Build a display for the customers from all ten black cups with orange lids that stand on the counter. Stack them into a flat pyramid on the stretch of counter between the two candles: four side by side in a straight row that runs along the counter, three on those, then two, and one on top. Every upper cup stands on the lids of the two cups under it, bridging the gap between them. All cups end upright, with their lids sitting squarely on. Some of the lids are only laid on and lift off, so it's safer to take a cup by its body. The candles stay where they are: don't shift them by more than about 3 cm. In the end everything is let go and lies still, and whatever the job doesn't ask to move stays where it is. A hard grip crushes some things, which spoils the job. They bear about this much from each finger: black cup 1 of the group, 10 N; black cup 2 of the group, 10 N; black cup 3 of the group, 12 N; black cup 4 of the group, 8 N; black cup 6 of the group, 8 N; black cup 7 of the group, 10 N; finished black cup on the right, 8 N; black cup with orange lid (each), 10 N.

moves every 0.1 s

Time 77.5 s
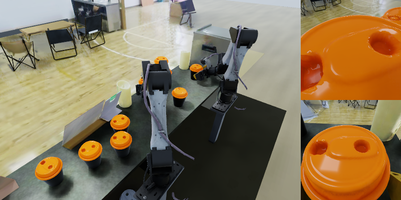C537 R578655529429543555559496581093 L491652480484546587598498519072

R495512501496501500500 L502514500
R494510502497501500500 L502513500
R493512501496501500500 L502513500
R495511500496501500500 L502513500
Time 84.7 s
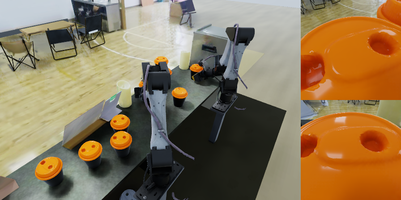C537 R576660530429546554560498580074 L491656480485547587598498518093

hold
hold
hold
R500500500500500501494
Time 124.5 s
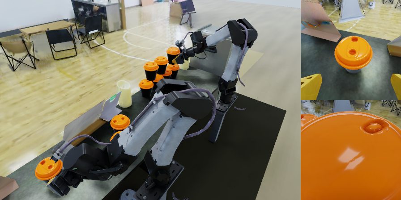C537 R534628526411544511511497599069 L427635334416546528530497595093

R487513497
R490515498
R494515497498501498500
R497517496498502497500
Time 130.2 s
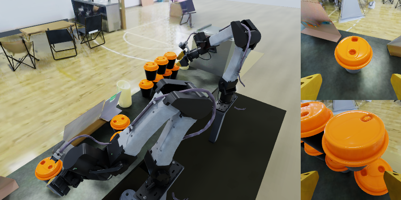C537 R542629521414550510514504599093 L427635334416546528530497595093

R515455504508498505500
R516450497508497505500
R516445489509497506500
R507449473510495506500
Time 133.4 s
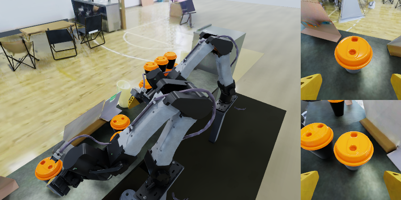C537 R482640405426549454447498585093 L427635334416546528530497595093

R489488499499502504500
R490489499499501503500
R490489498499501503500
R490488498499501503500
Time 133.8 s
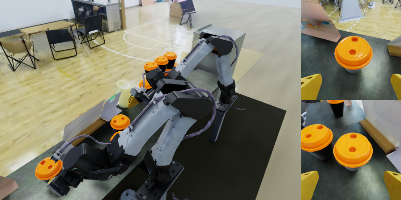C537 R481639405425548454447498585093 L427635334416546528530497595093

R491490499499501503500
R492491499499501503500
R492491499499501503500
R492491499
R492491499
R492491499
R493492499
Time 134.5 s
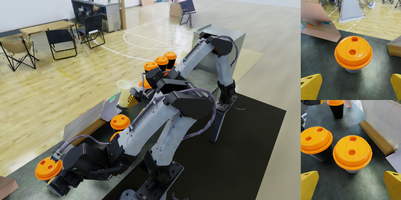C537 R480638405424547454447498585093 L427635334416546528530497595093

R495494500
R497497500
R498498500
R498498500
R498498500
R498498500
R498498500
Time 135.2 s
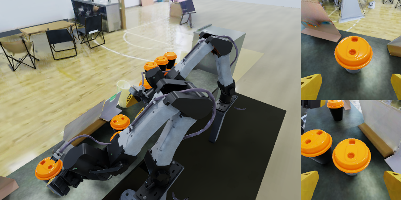C537 R479637405424546454448497585093 L427635334416546528530497595093

hold
hold
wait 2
R499504500
R498509500500499500500
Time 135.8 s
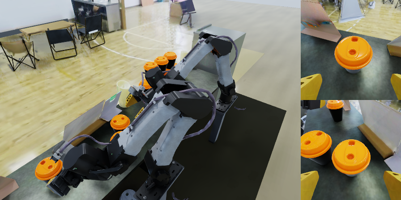C537 R479637405423545454448497585093 L427635334416546528530497595093

R495521499500497499500
R492532498500495499500
R487537494501493499500
R485536491501492499500
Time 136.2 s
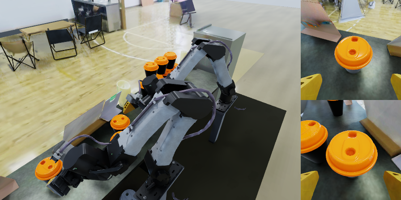C537 R475648402425546452445498584093 L427635334416546528530497595093

R485528492500492500500
R489515495500494501500
R490510496500495501500
R489506496500496502500
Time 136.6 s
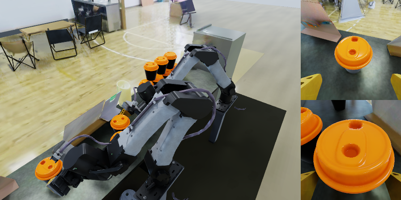C537 R471654399427546449442498581093 L427635334416546528530497595093

R489508496500496501500
R492509497500496500500
R494508497500496500500
R496507498501496500500
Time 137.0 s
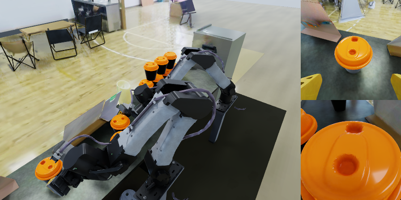C537 R468656398428545448440498580093 L427635334416546528530497595093

R496507498501497500500
R496507498501497499500
R497508497501497499500
R499507499501497499500
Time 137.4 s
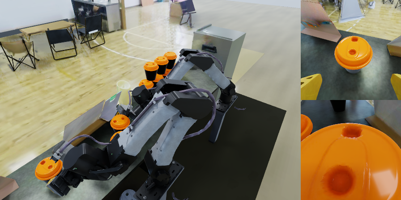C537 R465657397428545447440497580093 L427635334416546528530497595093

R501506500
R502505501
R502504501
R502504501
R502505502
R503505502
R503505501
R503505501
R503505501
R503505502
R503505502
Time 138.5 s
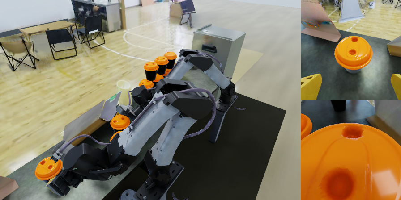C537 R465658396428545447439497579093 L427635334416546528530497595093

R503504501
R503505500
R503504501
R502504501
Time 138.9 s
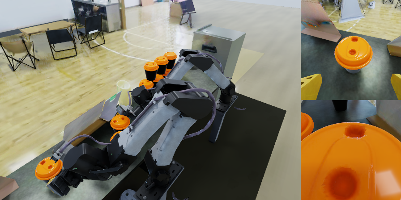C537 R465658396429545446439497579093 L427635334416546528530497595093

R502504501
R502504501
R502504501
R502504502
R502504502
R501504502
R501504502
R501503502
R501502502
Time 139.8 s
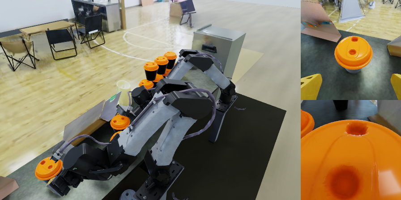C537 R466658396429545446438497578093 L427635334416546528530497595093

R501502502
R501502502
R500501501500500500485
R499500500500500500485
R499500500500500500485
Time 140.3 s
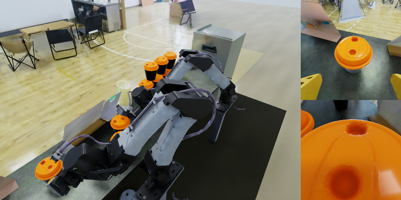C537 R466658396429545446438497578077 L427635334416546528530497595093

R499500500500500500492
hold
hold
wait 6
R500495500
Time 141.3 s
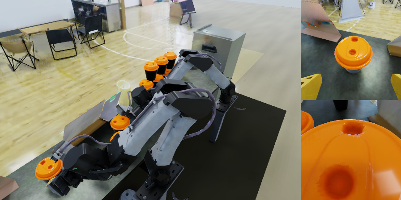C537 R465658396429546446438497578073 L427635334416546528530497595093

R500491500499499501500
R501478500498499502500
R501465501497499503500
R509449509497501503500
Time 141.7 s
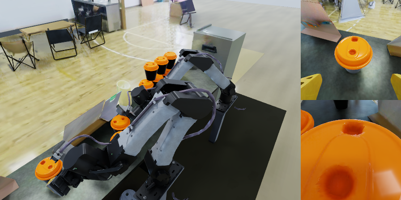C537 R466658396430547446438498578073 L427635334416546528530497595093

R516434515497504504500
R528426529497509505500
R536430540497513505500
R541444550498518503500
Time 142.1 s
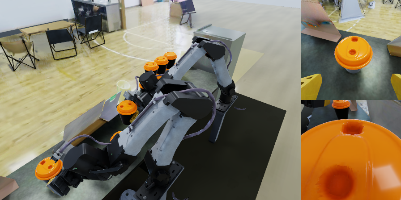C537 R475639403426543448442497581073 L427635334416546528530497595093

R542455555499520501500
R541461559500522500500
R540461561500523501500
R538460563499524502500
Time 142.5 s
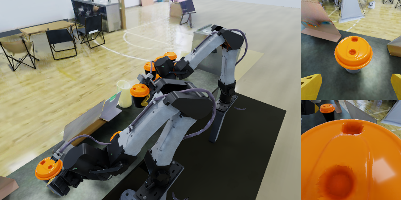C537 R488627419418545464458497591073 L427635334416546528530497595093

R538461564499525502500
R537464566499525502500
R536467567499525502500
R535469568500525502500
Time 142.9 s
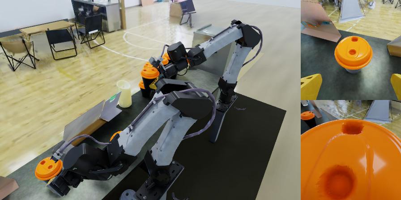C537 R499615439412545483480497598073 L427635334416546528530497595093

R535471568500525502500
R534473568500525502500
R534475569499525502500
R533477569499525502500
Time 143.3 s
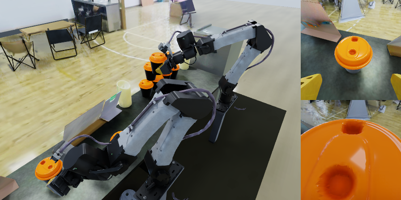C537 R509607460411546506505497600073 L427635334416546528530497595093

R532476568500524502500
R530474568500524503500
R528469568501524504500
R527468568501524505500
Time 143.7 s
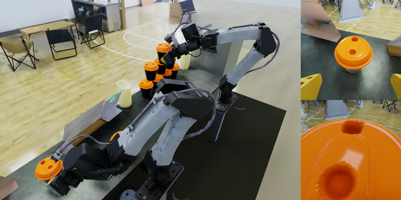C537 R517603483417548528530496595073 L427635334416546528530497595093

R527470568501524505500
R526478566501522504500
R523485563501521504500
R514501550501516502500
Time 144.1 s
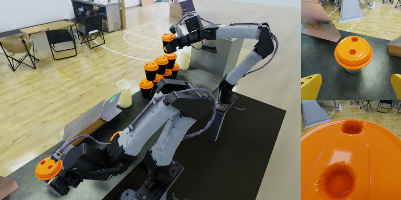C537 R524598505426547548552497585073 L427635334416546528530497595093

R507511538501512502500
R503512522501507502500
R504516511500504500500
R505515504499503499500
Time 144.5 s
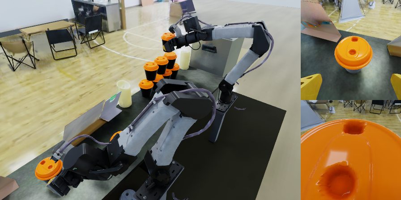C537 R523600513428545552557497582073 L427635334416546528530497595093

R506511502
R506507502
R506506502
R506506502
R506506502
R506506502
R506506502
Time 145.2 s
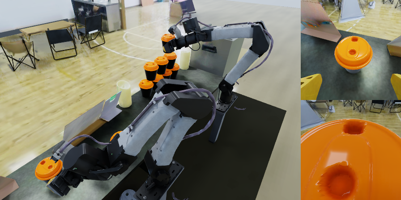C537 R523602513428546552558497582073 L427635334416546528530497595093

R506504502
R505500501
R503497501
R503496500
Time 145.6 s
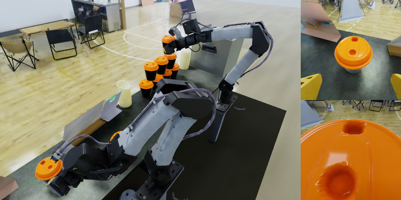C537 R524604513429547553558497581073 L427635334416546528530497595093

R503496500
R503496500
R503496500
R503496500
R502496500
R501497500
hold
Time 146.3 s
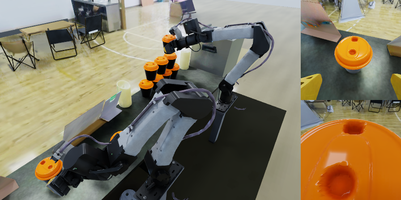C537 R524603513429546554559497581073 L427635334416546528530497595093

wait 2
R500500500 L499502500
R499500501 L498505500500501500500
R498501502 L495513501500502499500
R496503502 L493521502500503498500
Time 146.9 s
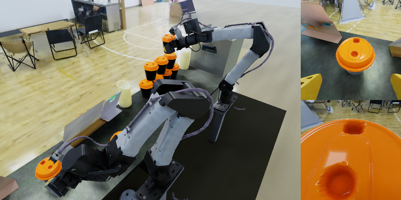C537 R524602513429545554559497580073 L425636333415545528530498595093

R495506504 L490528505500505498500
R493510505 L488532507500506498500
R491516506 L487536512501507497500
R491520506498499498500 L486534514501508497500
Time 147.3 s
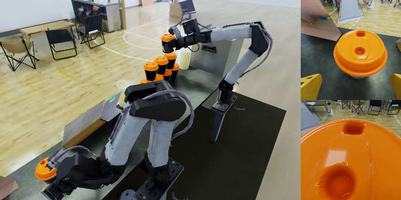C537 R522603515428543555559497580073 L420646333417546531533498594093

R494518505498500497500 L490523512501506498500
R496516503498499497500 L487514510500505500500
R496513501 L482507509500505502500
R496513501 L481509509500505501500
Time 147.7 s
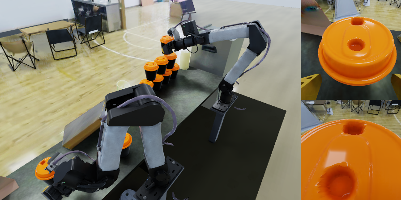C537 R521605516429543555560497580073 L416653336419547534537496593093

R496514501 L484508508500504501500
R496514501 L486505507500503501500
R497513500 L487504506
R497512500 L488503505
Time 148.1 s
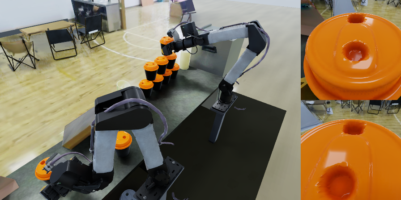C537 R521607516429544555560497580073 L413655338420547537540497592093

R497512500 L488503505
R497511500 L489503504500501501500
R497512500 L489503503
R497512500 L489502503
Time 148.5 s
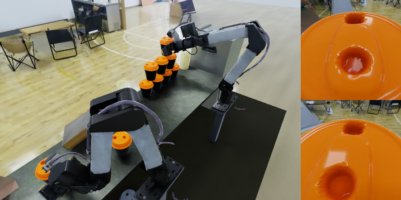C537 R521607516429543555560497580073 L411656339420547537541497591093

R497511500 L491501502
R498511500 L492500501
R497510500 L493500500
R497509500 L494500501
R497509500 L494500501
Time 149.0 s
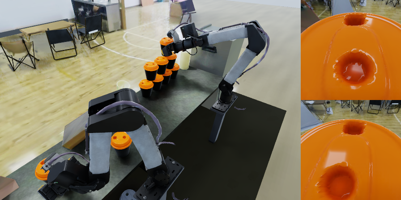C537 R521608516429544555560497580073 L411657339420547538541497591093

R497509500 L494500501
R497509499 L495500501
R497509499 L495500501
R497509499 L494500501
R497509500 L494500501
R497508500 L494500501
R498507499 L495500500
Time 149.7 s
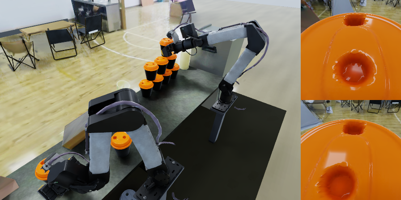C537 R521609516429544555560497580073 L410657339420547538541497591093

R498505499 L495500500
R498505499 L496500500
R498505499 L496499500
R498505499 L496500500
R498505499 L496499500
R499505499 L496500500
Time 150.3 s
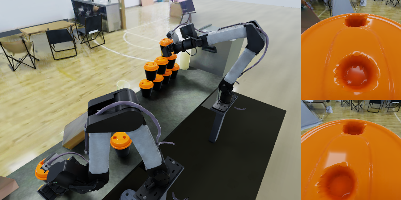C537 R520610516429545555560497580073 L410657339420547538541497591093

R499503500 L496500500
L496500501
L497500501
L497500501
L497500500
L497500500
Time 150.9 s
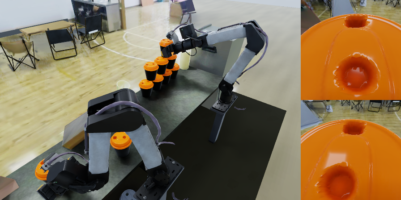C537 R520610516429545554560497580073 L410657339420547538541497591093

L497500500
L497500500
R500499500500500500521 L498500500500500500482
R500499500500500500521 L500500500500500500482
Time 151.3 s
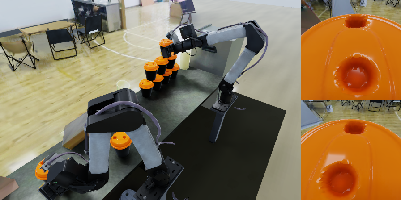C537 R520610516429546554559497580088 L410657339420547538541497591080

R500499500500500500511 L500500500500500500485
L500500501500500500493
hold
hold
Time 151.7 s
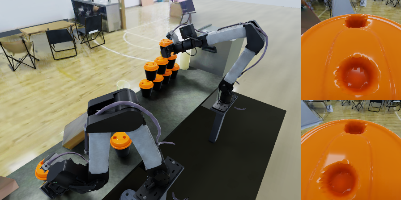C537 R520610516429546554559497580093 L410657339420547537541497591071

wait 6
R501497499 L500496500501500501500
R503496498 L500491500501501502500
R507491495 L501479500502502503500
R510485492 L502467500503503505500
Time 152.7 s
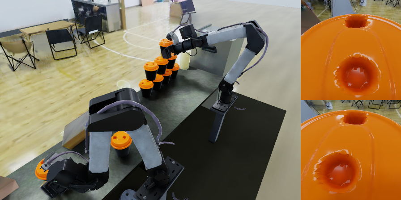C537 R522611515430548553559497580093 L410655340420546538541496591071

R513477490502500503500 L509454500502504506500
R515473488503500503500 L517451500502505505500
R515471488502500503500 L532454501501507505500
R514469488502500503500 L544462504500509505500
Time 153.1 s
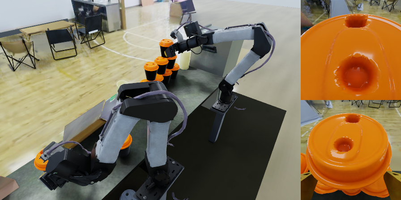C537 R527607512431550553559497581093 L416641340420544542544495590071

R513463488503500504500 L553471514500513504500
R513459488503500505500 L554475523499515504500
R516455488503501505500 L551474535499518504500
R518452487503501505500 L548472543499519505500
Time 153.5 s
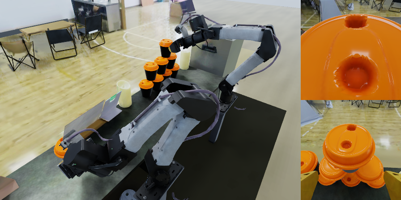C537 R533598508431550553559497581093 L433632347426544551554493584071

R519452490503501505500 L543473551499520505500
R519454495503502505500 L541475556499521504500
R517463504503504504500 L538478557499520502500
R516470513502505504500 L534477555499517501500
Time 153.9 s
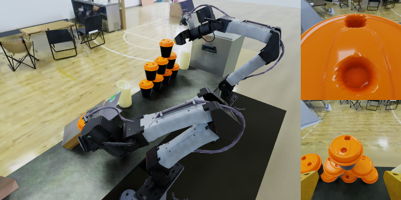C537 R539587508432548556562497578093 L447624368441543568574497567071

R512478517502505503500 L528474552500513501500
R508483517502504502500 L524471548500510501500
R503490512 L521473546500508500500
R501493508501501501500 L520475545500507500500
